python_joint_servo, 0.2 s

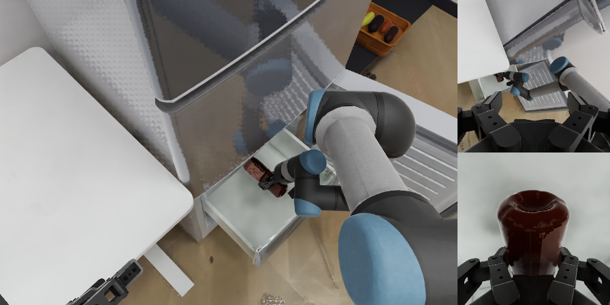R joints -228 33 61 -195 -67 137, 485 -439 -540, 41 14 -90, 1 99 16, 56. L joints -195 -65 151 -214 -140 -18, 356 98 219, 18 -84 -51, -36 -54 76, 85. Camera 187 59 757, 33 -33 -89, -71 -71 0
right.servo_j([-3.976, 0.582, 1.060, -3.398, -1.163, 2.391])
right.gripper.move(0.056)
left.servo_j([-3.404, -1.141, 2.636, -3.727, -2.442, -0.309])
left.gripper.move(0.085)

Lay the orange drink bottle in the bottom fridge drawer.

right.servo_j([-3.951, 0.657, 0.947, -3.409, -1.185, 2.424])
right.gripper.move(0.016)
